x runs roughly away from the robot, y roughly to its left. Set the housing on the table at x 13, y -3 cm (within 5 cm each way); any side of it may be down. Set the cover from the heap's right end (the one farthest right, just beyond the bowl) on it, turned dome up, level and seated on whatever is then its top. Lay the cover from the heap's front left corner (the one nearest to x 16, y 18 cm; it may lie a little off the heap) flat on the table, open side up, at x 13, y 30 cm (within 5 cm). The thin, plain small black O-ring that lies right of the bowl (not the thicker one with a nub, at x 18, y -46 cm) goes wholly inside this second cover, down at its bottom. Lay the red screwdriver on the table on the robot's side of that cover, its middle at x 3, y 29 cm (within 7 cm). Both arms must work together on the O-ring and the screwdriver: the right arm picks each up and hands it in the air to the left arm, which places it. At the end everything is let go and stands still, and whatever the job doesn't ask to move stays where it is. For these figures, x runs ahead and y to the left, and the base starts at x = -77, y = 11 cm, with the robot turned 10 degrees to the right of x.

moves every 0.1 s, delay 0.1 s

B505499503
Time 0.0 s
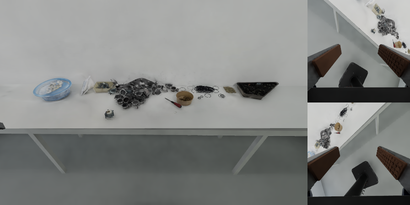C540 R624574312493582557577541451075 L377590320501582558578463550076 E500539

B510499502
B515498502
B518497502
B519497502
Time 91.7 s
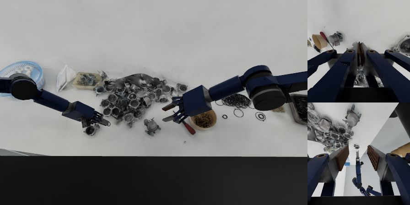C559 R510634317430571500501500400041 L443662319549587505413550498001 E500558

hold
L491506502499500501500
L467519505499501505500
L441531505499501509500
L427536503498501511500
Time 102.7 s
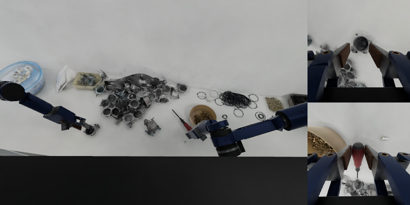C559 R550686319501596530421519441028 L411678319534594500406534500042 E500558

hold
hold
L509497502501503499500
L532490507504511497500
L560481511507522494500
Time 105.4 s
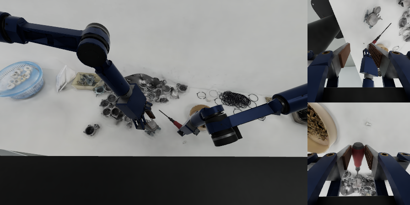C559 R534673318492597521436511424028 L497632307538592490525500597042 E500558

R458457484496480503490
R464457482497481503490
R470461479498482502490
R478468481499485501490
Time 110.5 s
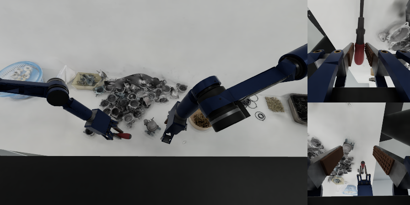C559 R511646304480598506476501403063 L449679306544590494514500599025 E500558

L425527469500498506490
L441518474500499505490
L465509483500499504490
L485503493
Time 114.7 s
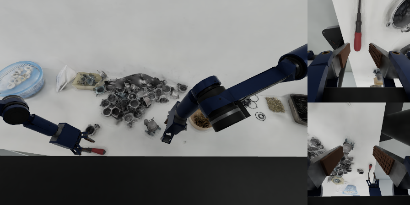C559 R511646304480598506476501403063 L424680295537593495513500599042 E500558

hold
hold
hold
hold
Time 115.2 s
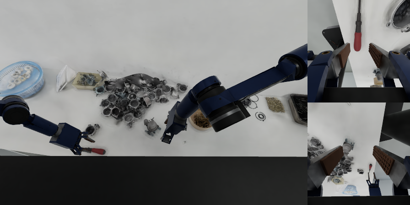C559 R511646304480598506476501403063 L424680295537593495513500599042 E500558

done
